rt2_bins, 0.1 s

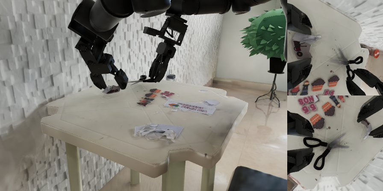R 502 -148 34, 26 31 -91, 78 -63 1, 31. L 583 38 26, 4 -53 -84, -97 -22 10, 65. Camera 40 716 305, 48 -81 -34, -86 -51 0

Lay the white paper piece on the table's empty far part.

0 129 124 124 128 128 128 237 128 128 125 135 125 128 112
